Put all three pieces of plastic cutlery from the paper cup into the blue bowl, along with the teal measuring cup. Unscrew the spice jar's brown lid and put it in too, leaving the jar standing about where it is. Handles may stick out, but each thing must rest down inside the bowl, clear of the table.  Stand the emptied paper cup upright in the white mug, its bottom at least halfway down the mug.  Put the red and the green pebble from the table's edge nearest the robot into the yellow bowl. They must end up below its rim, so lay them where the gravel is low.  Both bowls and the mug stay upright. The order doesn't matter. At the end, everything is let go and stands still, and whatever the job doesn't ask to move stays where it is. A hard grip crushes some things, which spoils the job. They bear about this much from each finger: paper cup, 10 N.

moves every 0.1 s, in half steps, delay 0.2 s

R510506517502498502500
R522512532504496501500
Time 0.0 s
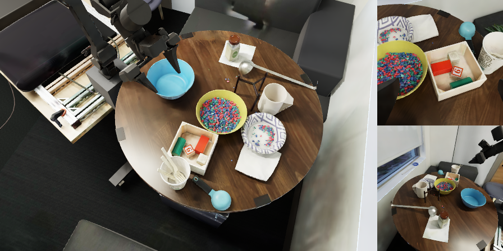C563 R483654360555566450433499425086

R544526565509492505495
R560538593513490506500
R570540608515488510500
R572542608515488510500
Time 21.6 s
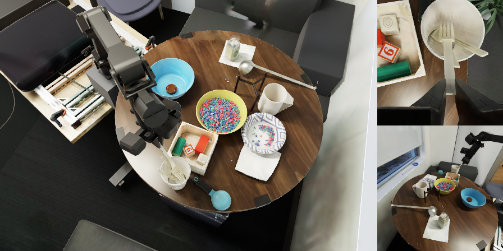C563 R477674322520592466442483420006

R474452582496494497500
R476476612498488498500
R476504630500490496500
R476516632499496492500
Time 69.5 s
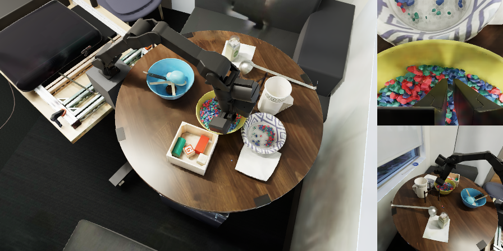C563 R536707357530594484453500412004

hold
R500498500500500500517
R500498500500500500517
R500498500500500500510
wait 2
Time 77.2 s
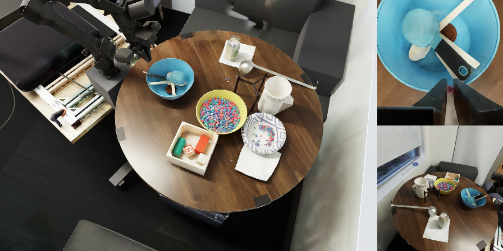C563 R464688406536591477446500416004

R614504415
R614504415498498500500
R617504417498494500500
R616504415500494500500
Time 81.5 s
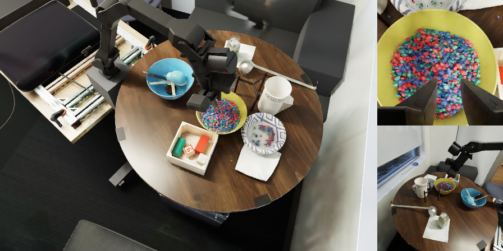C563 R520686363535592480452500412020

hold
hold
hold
hold
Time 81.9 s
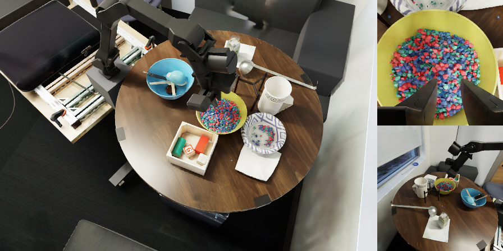C563 R520686363535592480452500412020

hold
hold
hold
hold
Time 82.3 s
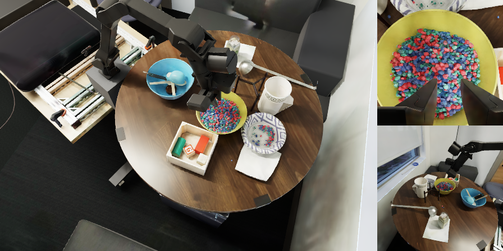C563 R520686363535592480452500412020

done
